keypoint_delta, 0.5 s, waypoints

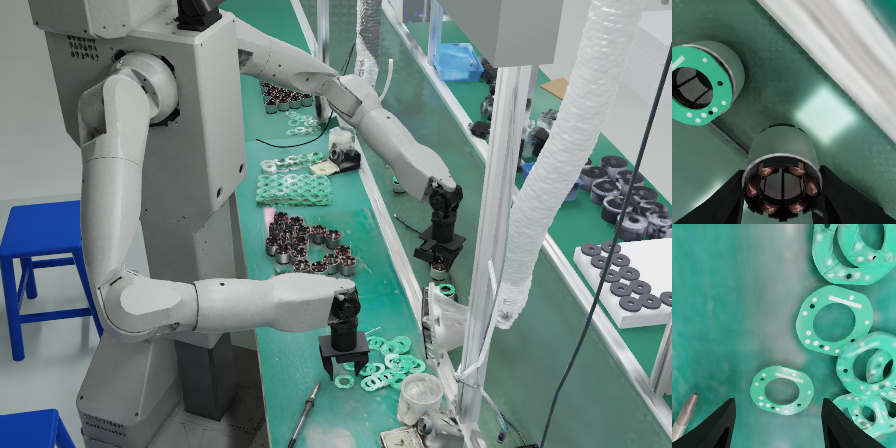R 17 1278 1278, 0 100 0, 98 0 18, 54. L 271 1259 1652, 0 100 1, -80 0 60, 45. Camera 1307, 0 56 83, 100 0 0

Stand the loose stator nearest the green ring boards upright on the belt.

R501499499494500499502501501 L498512498536500473464500527
